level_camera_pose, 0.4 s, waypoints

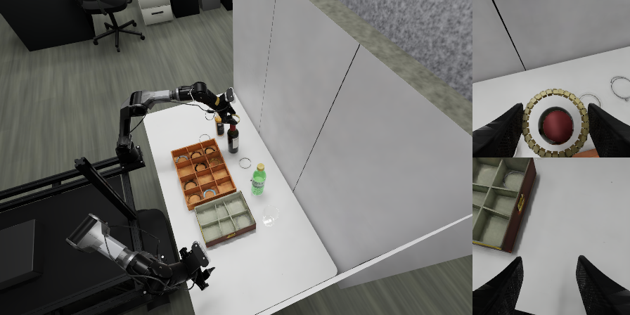R -102 927 178, 49 79 36, 59 1 -81, 50. L -14 875 810, 60 80 8, 13 0 -99, 60. Camera 1133, 0 83 55, 100 0 0
R474732294549579536559501419050 L497719452560580508513500401060

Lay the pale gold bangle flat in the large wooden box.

R474732294548580536559501419050 L496714452559580508513500401054
